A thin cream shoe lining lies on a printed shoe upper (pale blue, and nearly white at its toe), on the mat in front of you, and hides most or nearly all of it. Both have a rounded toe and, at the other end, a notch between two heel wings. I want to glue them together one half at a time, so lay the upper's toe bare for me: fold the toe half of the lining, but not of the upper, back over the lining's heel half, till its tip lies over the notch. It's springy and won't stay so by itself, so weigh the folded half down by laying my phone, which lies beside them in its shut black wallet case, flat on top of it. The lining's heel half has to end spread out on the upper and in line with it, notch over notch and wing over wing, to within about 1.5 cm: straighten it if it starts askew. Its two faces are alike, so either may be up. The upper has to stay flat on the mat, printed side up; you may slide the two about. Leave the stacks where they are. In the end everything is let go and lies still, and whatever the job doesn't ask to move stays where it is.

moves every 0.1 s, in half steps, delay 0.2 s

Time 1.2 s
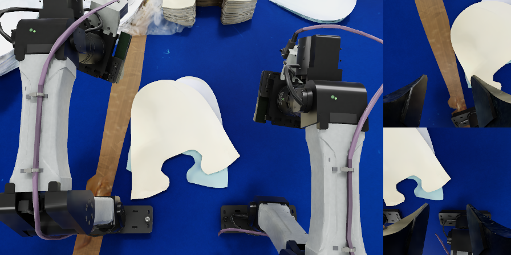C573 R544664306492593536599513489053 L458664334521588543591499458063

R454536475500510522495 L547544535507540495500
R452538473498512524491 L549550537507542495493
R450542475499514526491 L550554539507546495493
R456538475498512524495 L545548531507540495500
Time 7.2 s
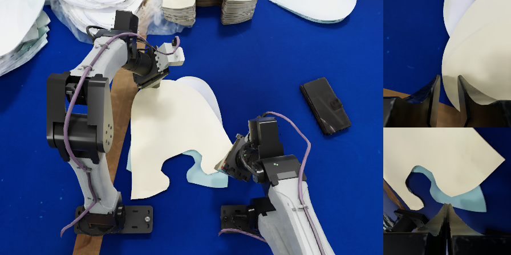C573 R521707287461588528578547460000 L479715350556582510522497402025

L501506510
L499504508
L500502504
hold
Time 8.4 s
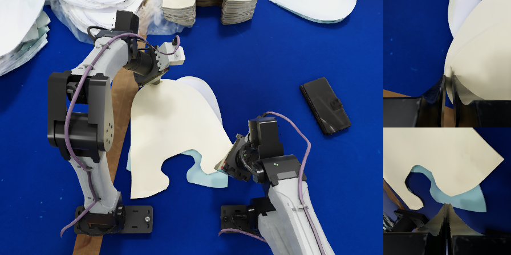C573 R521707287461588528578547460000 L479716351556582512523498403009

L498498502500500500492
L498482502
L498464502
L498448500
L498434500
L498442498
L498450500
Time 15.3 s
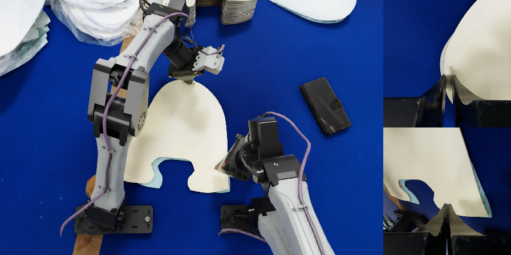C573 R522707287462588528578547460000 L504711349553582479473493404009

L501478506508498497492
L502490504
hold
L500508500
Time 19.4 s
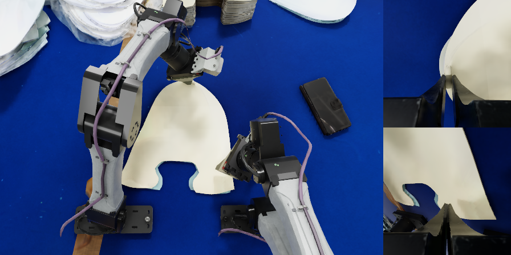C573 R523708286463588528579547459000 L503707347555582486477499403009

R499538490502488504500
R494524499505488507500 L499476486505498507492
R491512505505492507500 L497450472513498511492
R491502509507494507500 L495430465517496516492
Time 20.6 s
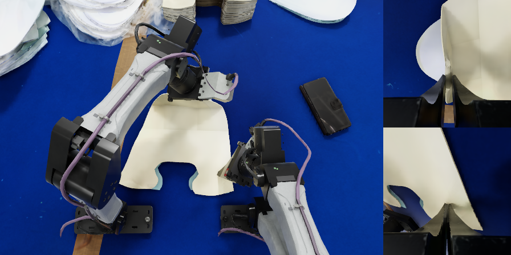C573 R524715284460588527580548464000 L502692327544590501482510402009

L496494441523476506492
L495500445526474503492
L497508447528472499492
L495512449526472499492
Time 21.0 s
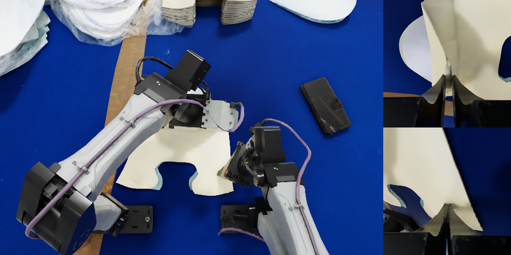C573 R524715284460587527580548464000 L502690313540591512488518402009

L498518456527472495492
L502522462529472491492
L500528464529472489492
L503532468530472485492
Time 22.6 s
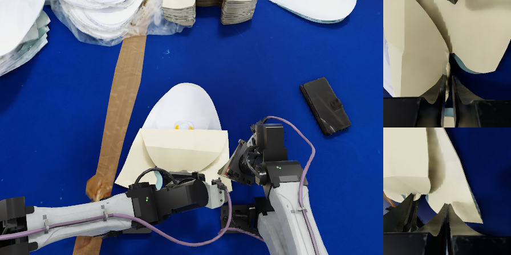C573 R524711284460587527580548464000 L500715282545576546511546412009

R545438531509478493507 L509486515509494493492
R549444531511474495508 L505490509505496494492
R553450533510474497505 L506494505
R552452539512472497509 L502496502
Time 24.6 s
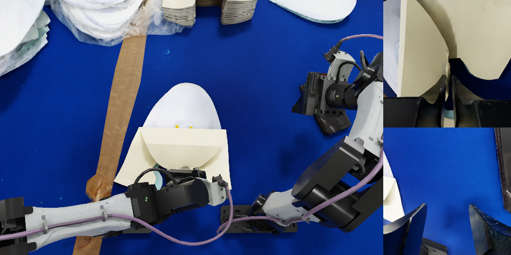C573 R579691323469587539595530507060 L501713284547572551517550415009

R553492552514480501506
R553498552514480501510
R549502551512480501509
R545504549512480501505
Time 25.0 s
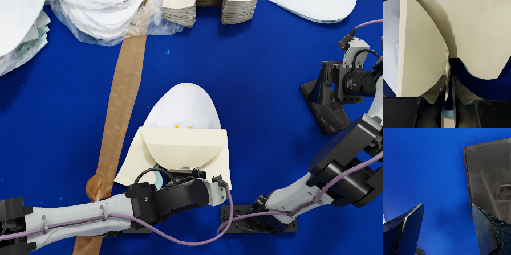C573 R590691332470586542595525517071 L501713284547572551516549415009

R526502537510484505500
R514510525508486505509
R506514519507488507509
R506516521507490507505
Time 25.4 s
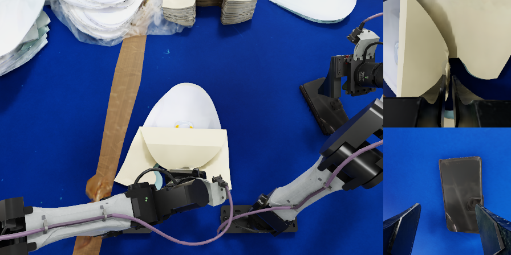C573 R599694338470585544595521525080 L501713284547572551516549415009

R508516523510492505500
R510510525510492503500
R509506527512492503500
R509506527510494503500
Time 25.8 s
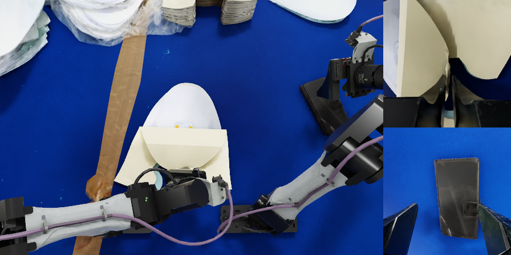C573 R601698339468584543593521529086 L501713284547572551516549415009

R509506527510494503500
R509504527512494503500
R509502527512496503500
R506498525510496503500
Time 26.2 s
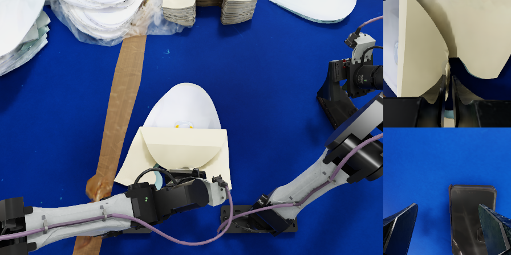C573 R602701340467584543593520532086 L501713284547572551516549414009

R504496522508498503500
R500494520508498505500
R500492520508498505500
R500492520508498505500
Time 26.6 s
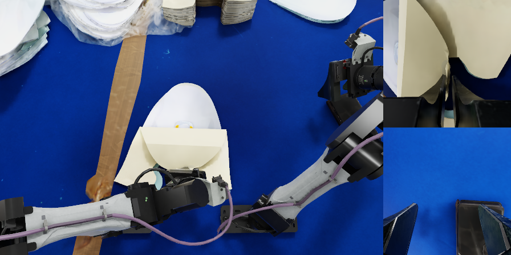C573 R603702340467584544593519533086 L501713284547572551516549414009

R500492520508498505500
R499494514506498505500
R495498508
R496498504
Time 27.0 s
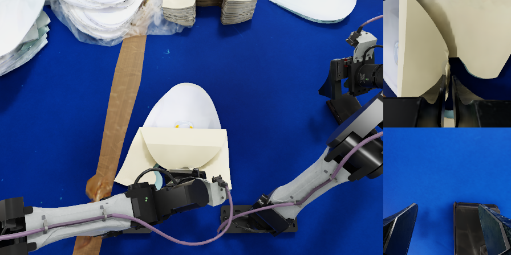C573 R604701342467583546592519533086 L501713284547573551516549414009

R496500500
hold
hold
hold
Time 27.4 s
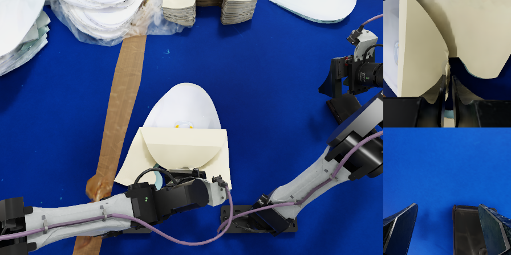C573 R603701343465581547592519534086 L501713284547573551516549414009

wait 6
R520480480
R544460464
R565462450
R566478444
R546498446495496506500
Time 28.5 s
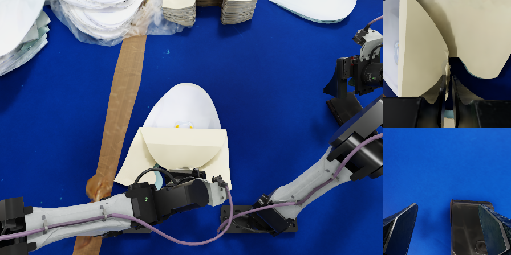C573 R606698342465581547592519534086 L501713284547573551516549414009

R520506464495494506500
R511512475497492506500
R508514479500494504500
R514516481
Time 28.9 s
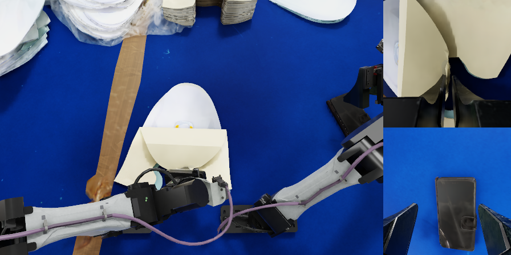C573 R617696334467582547593518533086 L501713284547573551516549414009

R516516482
R514514485
R509512487
R509510489
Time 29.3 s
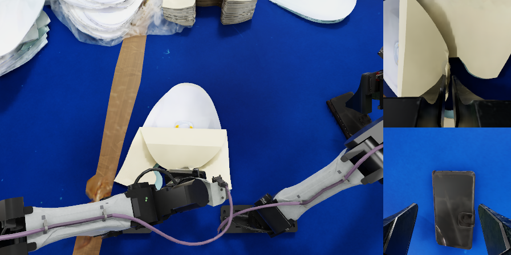C573 R620698331466582546592519535086 L501713284547573551516549414009

R511508489
R511508491
R507506493
R500502496
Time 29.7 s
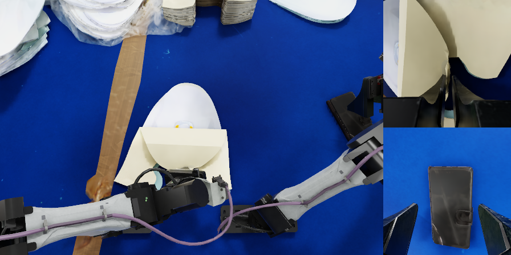C573 R622700330465582546592519535086 L501713284547573551516549414009

hold
R498500498
R498500498
R496500498
R498500498
hold
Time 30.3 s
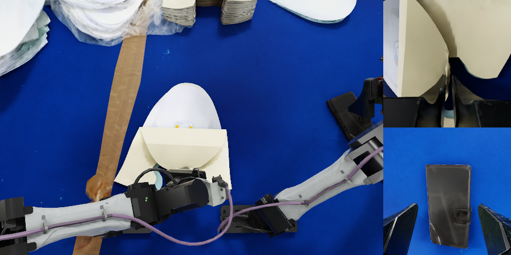C573 R622701329465582546592519536086 L501713284547573551516549414009

hold
hold
hold
hold
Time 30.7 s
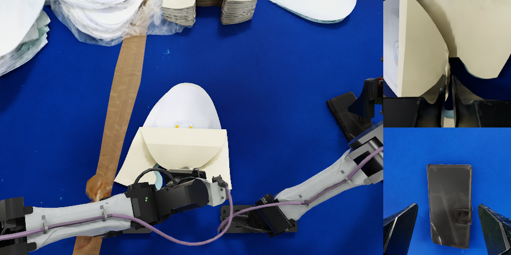C573 R622701329464581546591520535086 L501713284547573551516549414009

hold
R500516500500498500500
R500534500500496500500
R500548500
R500556500
R498554500
R500548502
R498536502
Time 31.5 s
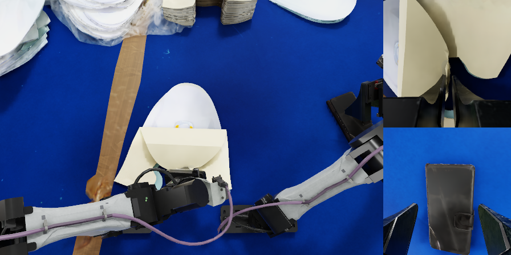C573 R622705329463581545591522536086 L501713284547573551516549414009

R494530499
R494528499505498488500
R496522502508498481500
R498510502508500481500
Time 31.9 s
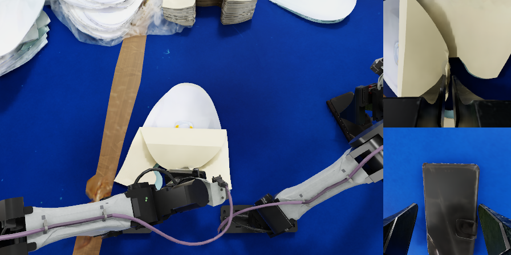C573 R621710328462581544590523536086 L501713284547573551516549414009

R500500500500500500500
R500500500500500500500
R504498502
R496500498
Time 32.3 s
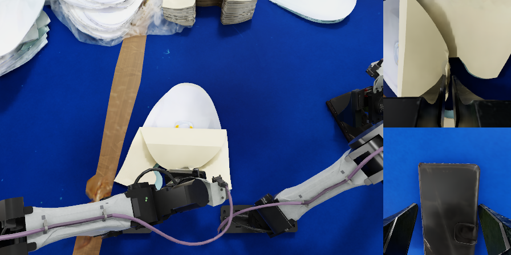C573 R621713328464581546591520537086 L501713284547573551516549414009

R494500495
R496500498
hold
hold
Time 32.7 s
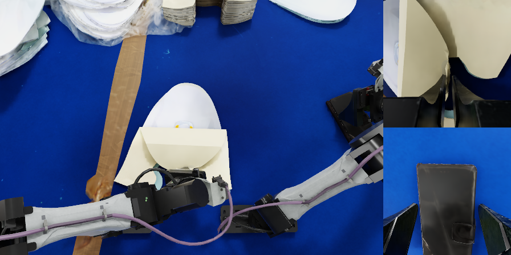C573 R621713328463581546591521537086 L501713284547573551516549414009

hold
R496500500500500496500
R494500499503500490500
R492502499504500484500
R494504501506500481500
R498506500506500477500
R502508500507500475500
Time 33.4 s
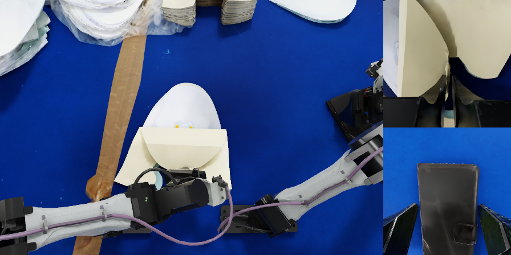C573 R620713327465581547591518538086 L501713284547573551516549414009

R502508502507500473500
R502510502505500470500
R504508502502502476500
R504504502500502482500
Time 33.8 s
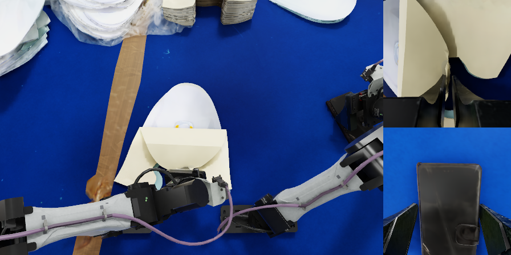C573 R620714327472581552592508538086 L501713284547573551516549414009

R504502502497502488500
R504502502497502490500
R504502502497502490500
R504502502497502490500
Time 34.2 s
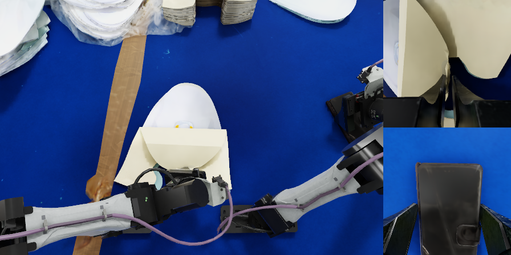C573 R619715327475581553592503538086 L501713284547573551516549414009

R504502502497500490500
R504500500497500492500
R504500500
R504498500
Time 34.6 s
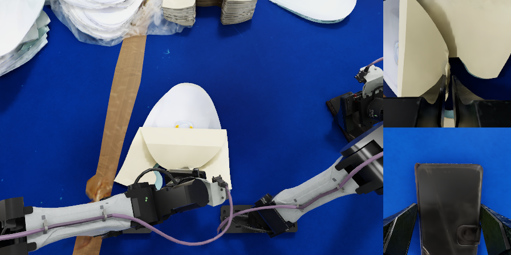C573 R619715327478582552592501538086 L501713284547573551516549414009

hold
hold
hold
R502498500500500500460
R502498500500500500460
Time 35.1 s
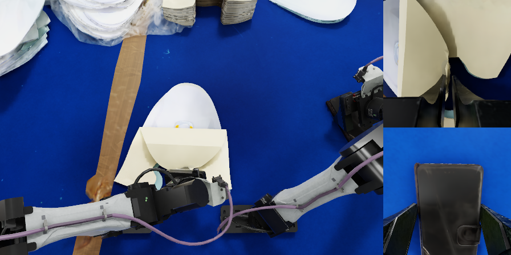C573 R619715327479583551592500538086 L501713284547573551516549414009

R498498498500500502460
R498498498500500502460
R498498500500500502460
R498478498
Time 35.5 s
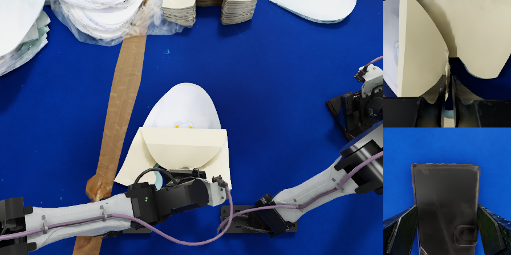C573 R620715327480583552592499538079 L501713284547573551516549414009

R498458498
R482434494500492502490
R465412492502482500490
R456390496504474496490
R470400503509478495490
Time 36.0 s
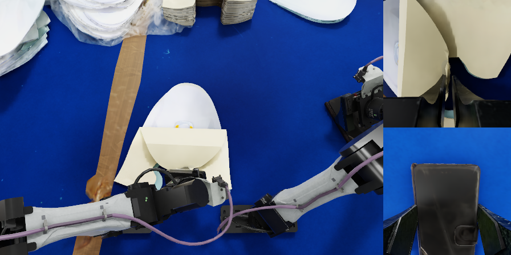C573 R618714326477584549592503539079 L501713284547573551516549414009

R458410502511476495490
R440426494508474497490
R419432488506470499490
R427444491506476501490
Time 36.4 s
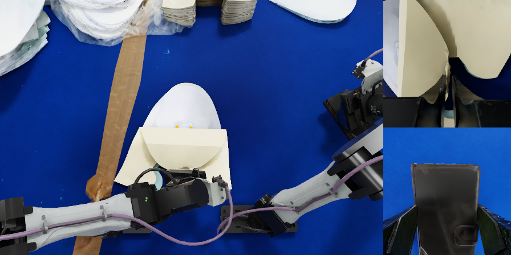C573 R614705325474584547589502546079 L501713284547573551516549414009

R421454486506476503490
R419460484506476503490
R405460480506472503490
R425460486506476503490
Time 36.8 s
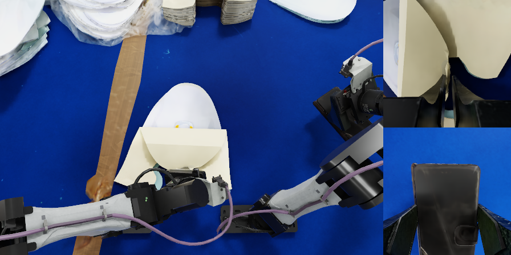C573 R603698323469584544582500557079 L501713284547573551516549414009

R425462486506476503490
R421468484506476503490
R404470478506472505490
R419470484506476505490
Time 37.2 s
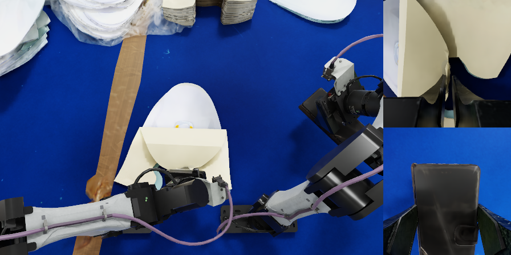C573 R592695321465584540575500566079 L501713284547573551516549414009

R423470486506478505490
R419472484506478505490
R405474480504474504490
R421474484504478504490
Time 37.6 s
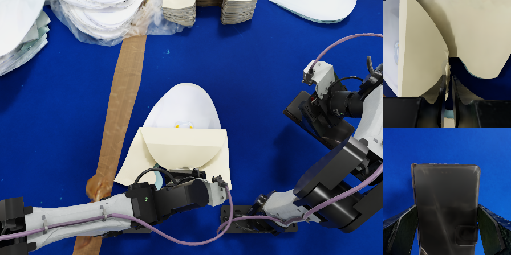C573 R580693319460585536567500575079 L501713284547573551516549414009

R423476482504478504490
R422480480503478506490
R408482477501476506490
R423482482503482506490
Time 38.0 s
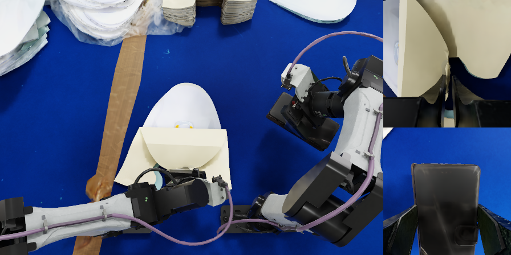C573 R568691317456584531557499582079 L501713284547573551516549414009

R425482482501482506490
R422484480501484506490
R408484479499480506490
R425484482501484506490
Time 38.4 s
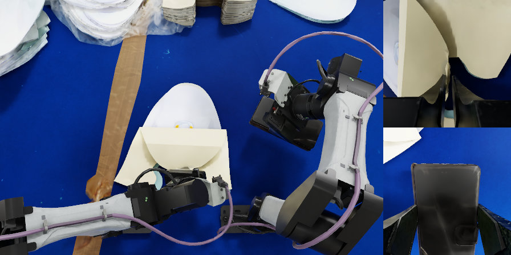C573 R556690314453584526545498589079 L501713284547573551516549414009

R431484487501486506490
R427488487501486506490
R413488485501482506490
R430488493504486504490
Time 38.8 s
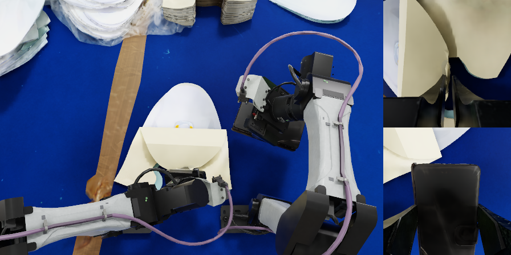C573 R544689311450584519534500594079 L501713284547573551516549414009

R436488500506488505490
R430490501508486505490
R416492498508482505490
R432490501508486505490
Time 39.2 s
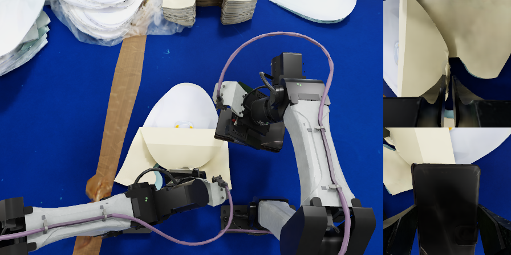C573 R532689308447584511523502597079 L501713284547573551516549414009

R433490505508488505490
R429492507508488505490
R413494505508482505490
R429494507508488505490
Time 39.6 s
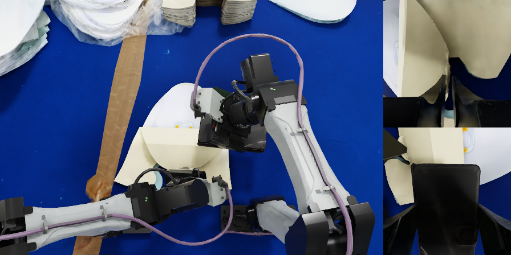C573 R521689305447585504512502599079 L501713284547573551516549414009

R430502513506496505490
R424506516506500505490
R410510517506500505490
R426506517505502507490
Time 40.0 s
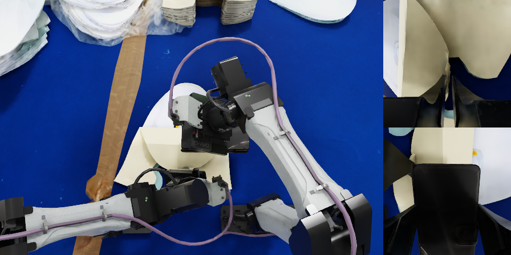C573 R511689303447585500503502600079 L501713284547573551516549414009

R434522521507506507490
R435538526507508509490
R431552523507506507490
R443538522507504509490
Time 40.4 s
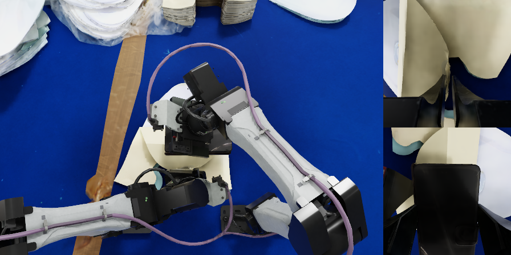C573 R500693302448585499501502600079 L501713284547573551516549414009

R459524528509504509490 L502500498
R471518533511506511490 L503500494
R477524528509504509490 L504500484
R482532522507502509490 L503500474502496500492
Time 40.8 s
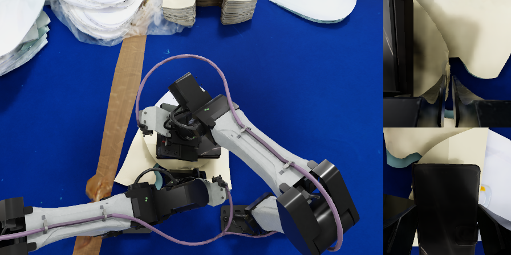C573 R494701301448586498501503600079 L501713284547573551516549414009

R482520522507502509490 L500500480
R481516524509500509490 L497500488502490502492
R479512526509500509490 L494500495500488502492
R481516524509500509490 L495502493500490502492
